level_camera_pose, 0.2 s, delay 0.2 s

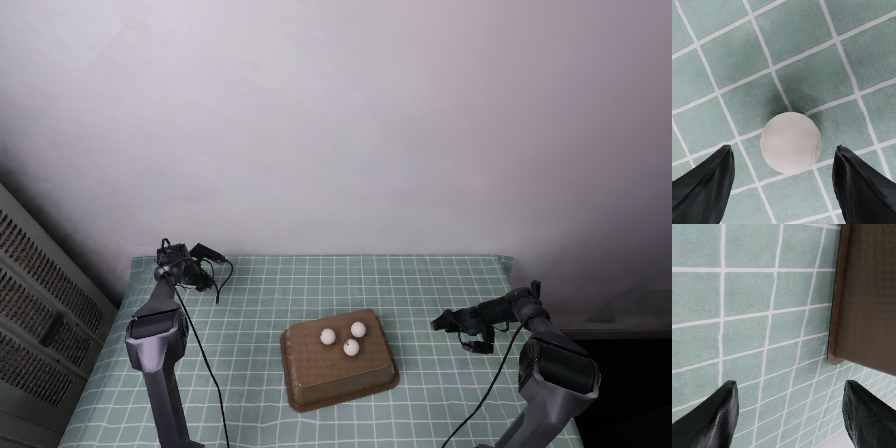R 313 851 416, -62 77 14, -78 -60 -17, 56. L -416 897 580, -8 96 27, 91 18 -38, 55. Camera 950, 2 73 68, 100 -2 0
R578713354438577514422440483056 L396724395492596527591518462055

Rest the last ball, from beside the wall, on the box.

L396732397493596527591518462056
